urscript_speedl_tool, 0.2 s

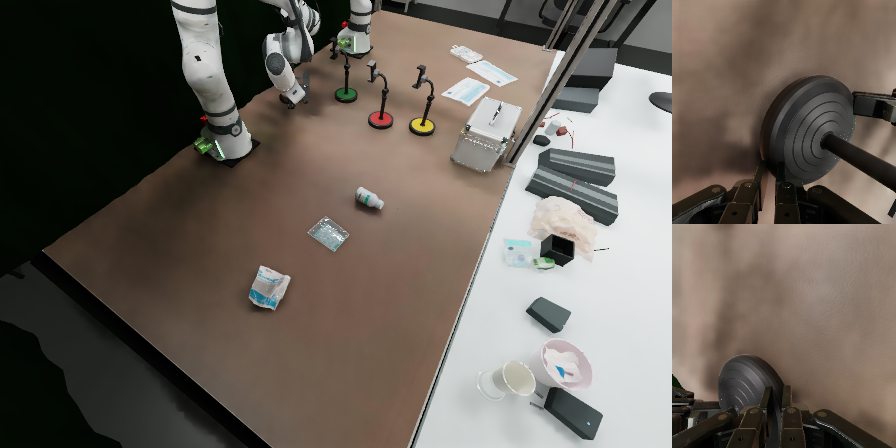R -191 745 1233, 5 78 62, -4 62 -78, 12. L -233 742 1347, -19 82 -54, -1 -55 -83, 11. Camera 765, 1 82 57, 100 -1 0

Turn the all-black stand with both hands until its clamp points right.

speedl(in_tool([-0.013, 0.002, 0.002, 0.00, 0.01, -0.01]), a=5) # right
rq_move(225) # right
speedl(in_tool([0.023, 0.002, 0.000, 0.00, 0.00, 0.00]), a=5) # left
rq_move(225) # left
